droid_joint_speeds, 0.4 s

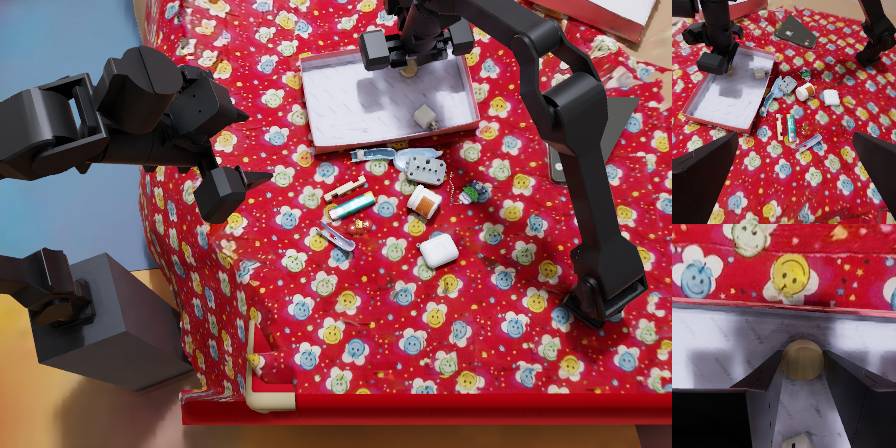R joints -18 135 117 -62 0 20, 420 -140 46, 14 9 -99, 23 -97 -6, 25. L joints 2 70 74 -45 1 0, 131 87 285, 27 -70 -66, -93 -38 2, 86. Camera -217 -28 934, 35 2 -94, 0 -100 -2

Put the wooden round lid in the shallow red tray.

[-0.01, 0.00, -0.01, 0.01, 0.00, -0.01, 0.53, 0.00, 0.00, 0.00, 0.00, 0.00, 0.00, 0.00]
